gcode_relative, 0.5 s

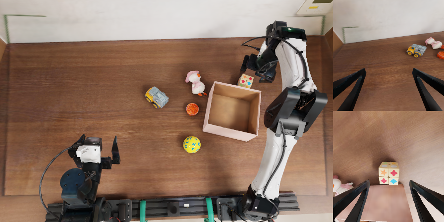R 490 -337 82, 7 7 -100, -41 -91 -9, 84. L 226 241 158, 95 -3 -30, -6 -99 -10, 99. Camera 69 26 794, 36 -1 -93, -3 -100 0

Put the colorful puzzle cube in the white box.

T1 G91 G1 X3.7 Y-5.6 Z-25.0 A-0.2 B1.0 C-0.6 S84.0
